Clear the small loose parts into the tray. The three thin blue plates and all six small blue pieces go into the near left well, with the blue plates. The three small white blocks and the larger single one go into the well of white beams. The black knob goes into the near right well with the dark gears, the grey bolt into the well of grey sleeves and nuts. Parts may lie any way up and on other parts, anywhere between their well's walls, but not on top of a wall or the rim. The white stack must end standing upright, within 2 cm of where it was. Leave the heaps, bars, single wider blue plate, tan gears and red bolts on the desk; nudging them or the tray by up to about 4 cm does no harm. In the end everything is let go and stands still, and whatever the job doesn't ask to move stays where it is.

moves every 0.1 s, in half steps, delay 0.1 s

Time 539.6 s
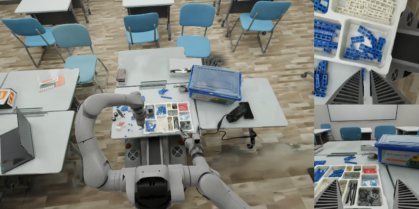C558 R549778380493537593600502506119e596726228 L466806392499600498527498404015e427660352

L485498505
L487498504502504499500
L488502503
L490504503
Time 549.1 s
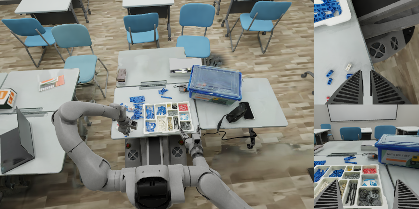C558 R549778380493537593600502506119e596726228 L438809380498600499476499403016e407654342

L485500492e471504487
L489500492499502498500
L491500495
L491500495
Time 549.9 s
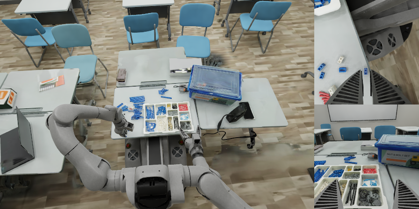C558 R549778380493537593600502506119e596726228 L433809377499600499474498403016e402654339

L499500498
hold
hold
hold
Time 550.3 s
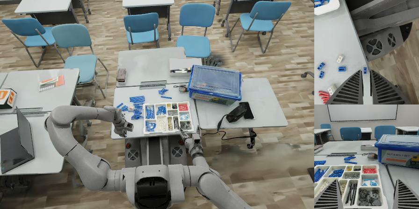C558 R549778380493537593600502506119e596726228 L432809377499600499474498403016e399656339

hold
L498508501
L498516501
L499520503
L499518503
L499516503
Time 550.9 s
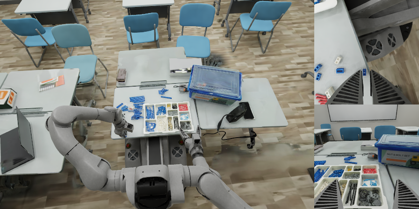C558 R549778380493537593600502506119e596726228 L432812377500600498474498403016e399657340

L499514503e489516505
L499510503e487514502
L497508499
L499504498
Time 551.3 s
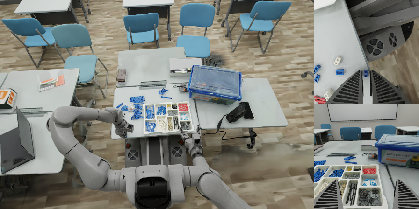C558 R549778380493537593600502506119e596726228 L432814377499600499474498403016e398660341

hold
L499502503500502500495
L499502503500502500495
L500500500500500500495
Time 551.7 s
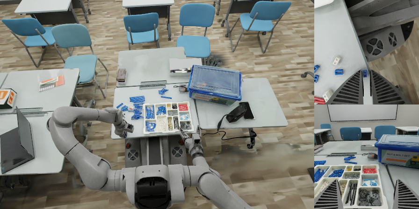C558 R549778380493537593600502506119e596726228 L432815377499600499474498404013e398660341

L502500499500500500495
L502500499500500500495
L500500500500500500495
hold
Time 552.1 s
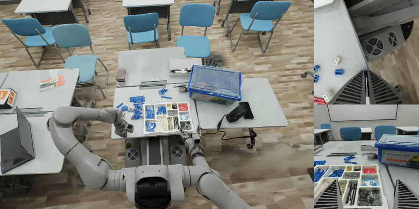C558 R549778380493537593600502506119e596726228 L432815377499600498473498404004e398660341

hold
hold
L500492500500500500509
L500482500
L508464503
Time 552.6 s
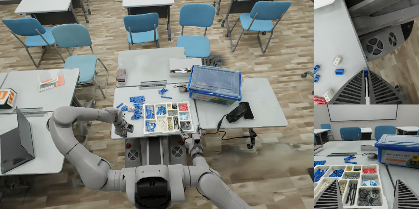C558 R549778380493537593600502506119e596726228 L432814377499600499473498404005e398659341

L513450505e491476478
L537458517e507486496
L555476526
L554492520
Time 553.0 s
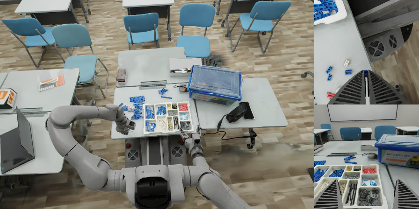C558 R549778380493537593600502506119e596726228 L438806380500600499473499404005e399656339

L554500518
L560504522
L564506522
L564506522
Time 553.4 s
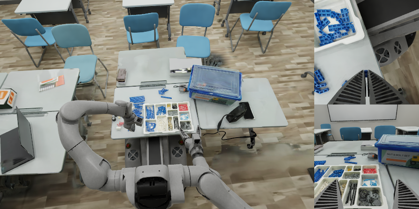C558 R549778380493537593600502506119e596726228 L450805386500600499473499404005e408657345

L564506522
L564506522
L564506522
L559506520500498500500
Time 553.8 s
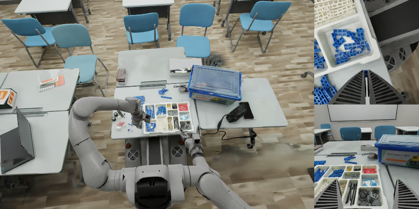C558 R549778380493537593600502506119e596726228 L464805391499600499473499404005e418660350

L551506517
L535504512
L528508506
L525512506
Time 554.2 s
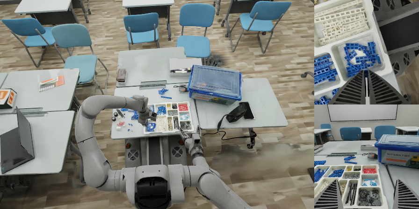C558 R549778380493537593600502506119e596726228 L473805395499600500474500404005e426663353

L524512504
L519510502
L516510501
L512508501
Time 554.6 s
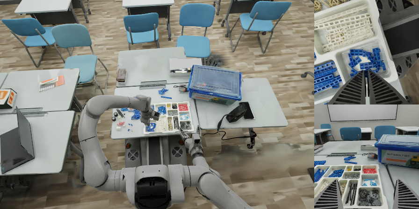C558 R549778380493537593600502506119e596726228 L477807396499600500474500404005e429665355

L506508499
L504510498
L503510496
L504512498
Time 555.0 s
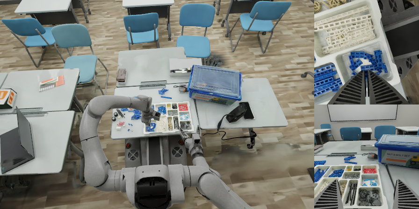C558 R549778380493537593600502506119e596726228 L478809397499600499474499404005e431666356

L502510499
L502506499
hold
hold
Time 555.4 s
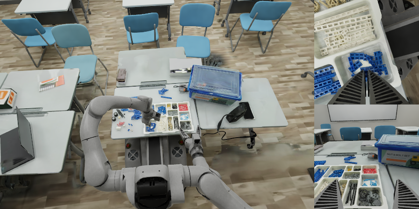C558 R549778380493537593600502506119e596726228 L478810396499600499474499404005e431667356

hold
L500500500500498500519
L500500500498498501519
L500500500498500501512
hold
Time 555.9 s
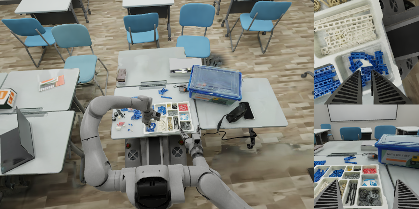C558 R549778380493537593600502506119e596726228 L478810397499600499474499403021e431667356

hold
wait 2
L495488498
L488474499
L462474496
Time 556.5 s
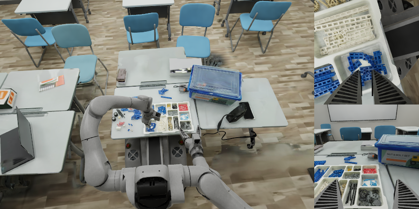C558 R549778380493537593600502506119e596726228 L478809396499600498474498403022e430667356

L437480493
L445486496
L447490497
L437496493
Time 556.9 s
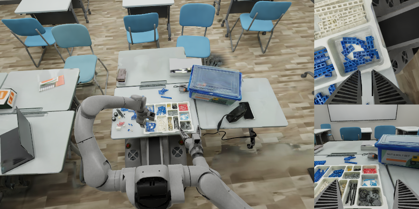C558 R549778380493537593600502506119e596726228 L467806394499600498474498403022e423663353

L429498492
L459496498
L461500497
L446504495
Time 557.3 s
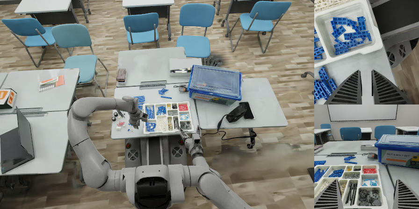C558 R549778380493537593600502506119e596726228 L455807392499600498474498403022e415661350

L443504492
L463500498e462502485
L472502498e467504487
L473504495
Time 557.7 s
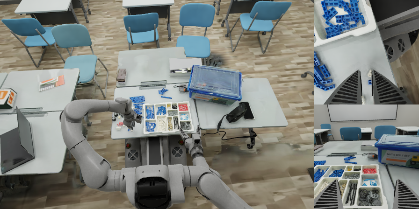C558 R549778380493537593600502506119e596726228 L446808392499600499474498403022e408661347

L472504494
L479500497
L483500497
L488500499
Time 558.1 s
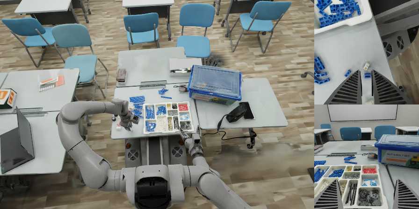C558 R549778380493537593600502506119e596726228 L440809390499600498474498403022e404662346

L491500500
L493500499
L492500497
L490500498
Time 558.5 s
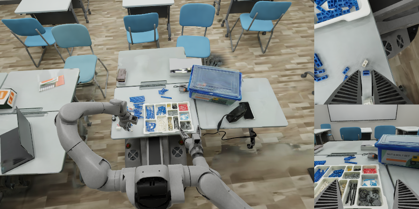C558 R549778380493537593600502506119e596726228 L438810390499600498474498403022e403662345

L491498500
L496498502
hold
hold
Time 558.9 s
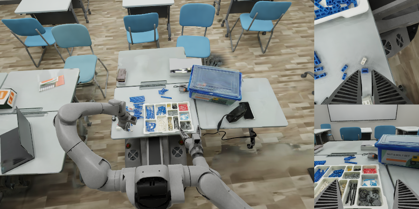C558 R549778380493537593600502506119e596726228 L437810390499600498474498403022e402662345

hold
L501504502
L501508502
L501514502
L501518502
L500516500
L500514500
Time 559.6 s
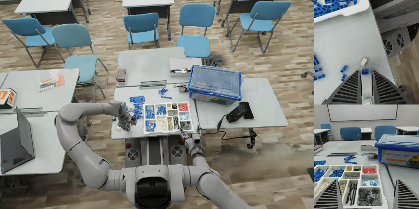C558 R549778380493537593600502506119e596726228 L437812390499600498474498403022e402663346

L501510502
L501508502
L501506502
L501504502
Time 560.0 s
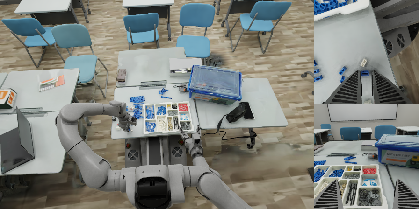C558 R549778380493537593600502506119e596726228 L437814390499600498474498403022e402664346

L501502502502500499495
L501502502502500499495
L500500500500500500495
L500500500500500500495
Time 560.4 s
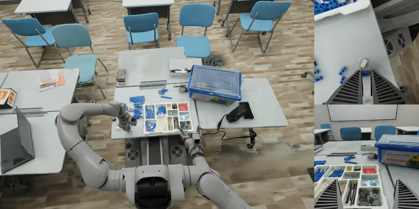C558 R549778380493537593600502506119e596726228 L437814390499600499474499403018e402665346

L500500500500500500495
L500500500500500500495
L500500500500500500495
L500500500500500500495
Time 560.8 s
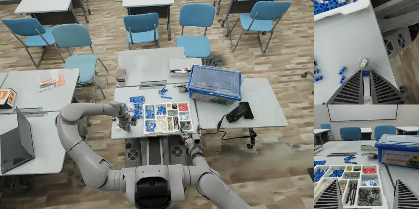C558 R549778380493537593600502506119e596726228 L437814390499600499474499403013e402665346

L500500500500500500495
L500490500500500500508
L501482502
L510462502500502500500
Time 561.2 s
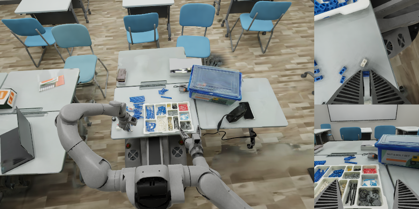C558 R549778380493537593600502506119e596726228 L437813390499600499474498403013e402664346

L521448501500504500500
L548458503502506499500
L566478503502508499500
L565490501500508500500
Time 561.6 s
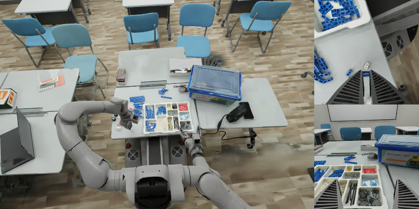C558 R549778380493537593600502506119e596726228 L443806391499600499471499404013e405660345

L566498499498506501500
L569502500498506501500
L572504498498508501500
L572506498498508501500
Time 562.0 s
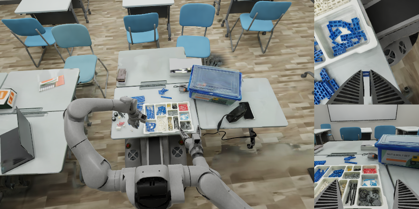C558 R549778380493537593600502506119e596726228 L457804392500600500465500406013e413660349

L565506497498506501500
L555504495498506501500e533516517
L538502497
L529510499
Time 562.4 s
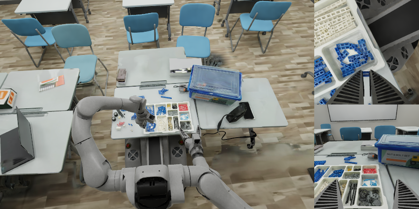C558 R549778380493537593600502506119e596726228 L470804392500600499460499408013e421662352

L525512501501502502500
L526512498
L521510498500502500500
L517510498
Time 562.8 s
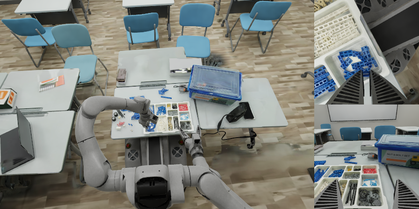C558 R549778380493537593600502506119e596726228 L475806392499600500459499409013e425664354

L514506497
L510506497
L505510497499500498500
L504512498
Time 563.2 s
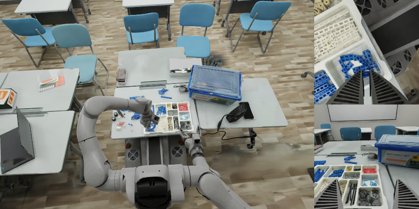C558 R549778380493537593600502506119e596726228 L477808392499600500458499409013e427665355

L503512501
L501510502
L503506501
hold
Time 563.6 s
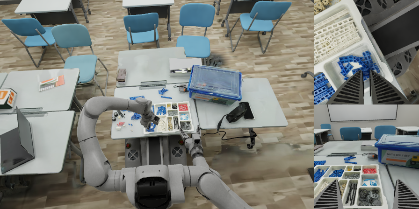C558 R549778380493537593600502506119e596726228 L477809392500600499458499409013e427666355

hold
hold
L501502502501500502514
L500502500501500502508
hold
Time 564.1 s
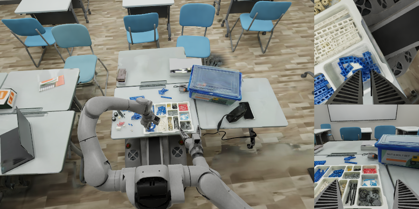C558 R549778380493537593600502506119e596726228 L477810392499600499458499409020e427667355

hold
hold
hold
L496484500
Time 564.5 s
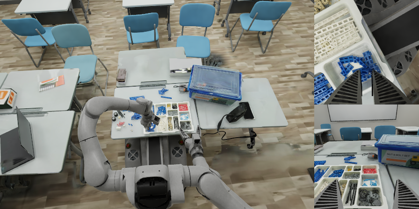C558 R549778380493537593600502506119e596726228 L477810392499600500458499409022e427666355

L492470502499502498500
L466470512499506498500
L441478520500510500500
L444484518500508500500
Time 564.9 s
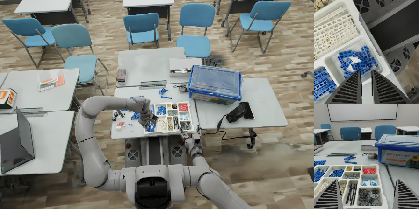C558 R549778380493537593600502506119e596726228 L472806393499600499455498411022e424664354

L446490517502508499495
L435496518500508500495
L429496519499508498500
L455494518501506497500
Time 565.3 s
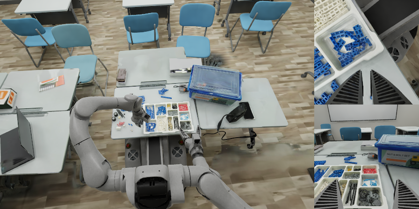C558 R549778380493537593600502506119e596726228 L460805396498600499450498414017e417662351

L455498518502506499500
L443502519500508500500
L440504518500508500500
L458502514
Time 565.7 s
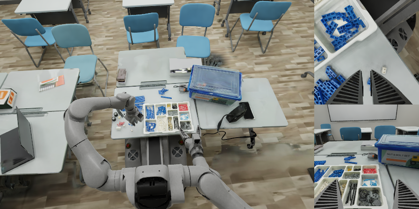C558 R549778380493537593600502506119e596726228 L449806399499600499445499416017e411663350

L467504510499504498500e476512496
L470506511500506500500
L472510507
L475510503
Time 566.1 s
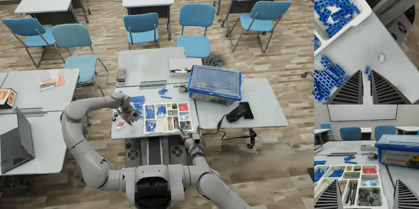C558 R549778380493537593600502506119e596726228 L443807402499600500442499418017e407665349

L479508503500502500500
L486506503
L488504503
L488504503
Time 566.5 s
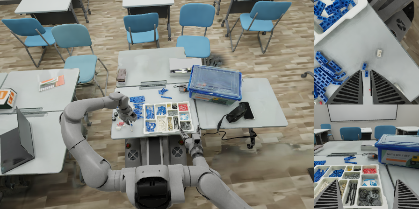C558 R549778380493537593600502506119e596726228 L439809402499600500442499419017e405666349

L488504503499502498500
L488506503
L486506503
L489504501
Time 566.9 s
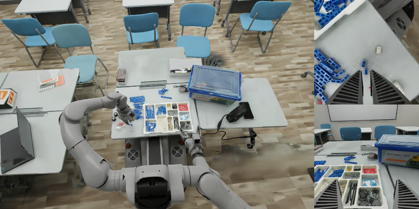C558 R549778380493537593600502506119e596726228 L438809403500600499441499419017e404667349

L496502500
hold
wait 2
L496508502
L493516504
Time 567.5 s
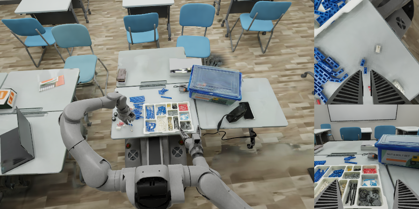C558 R549778380493537593600502506119e596726228 L437810403500600499441499419017e404667349

L495518503
L497518499
L499516498
L500514500
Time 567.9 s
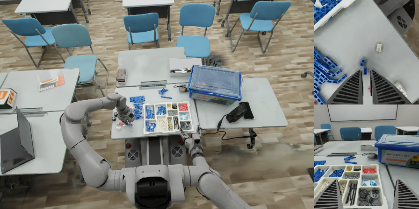C558 R549778380493537593600502506119e596726228 L436813403500600499441499419017e404669350

L500510500
L498506501
L498504501
hold
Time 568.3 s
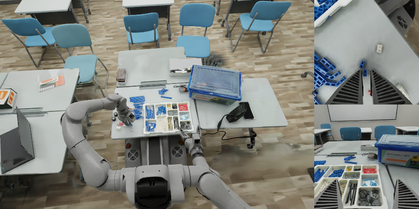C558 R549778380493537593600502506119e596726228 L436815403500600499441499419017e404670350

L498502501501500502495
L498502501501500502495
L498500501499500503495
L497500499498500501495
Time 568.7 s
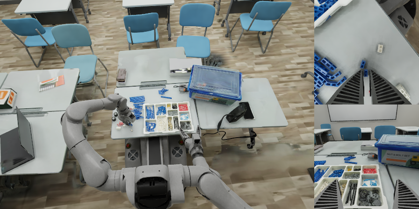C558 R549778380493537593600502506119e596726228 L437815403499600500441499420012e405670350

L497500499500500500495
L499500498500500500495
L499500498500500500495
hold
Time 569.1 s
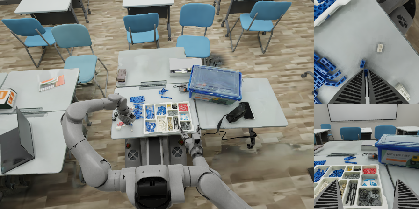C558 R549778380493537593600502506119e596726228 L436815403499600499441499420005e405670351

L499500498500500500496
L499500498500500500509
L499490498
L499480498
L509458500500502500500
L521444498500504500500
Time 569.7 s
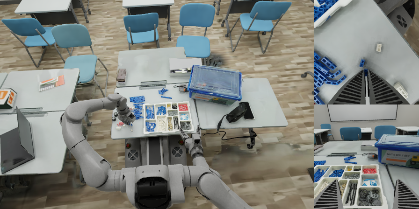C558 R549778380493537593600502506119e596726228 L436813403499600500440499420005e405669350

L550456498499506498500
L569476495500508500500
L575490490500508500500
L547498488
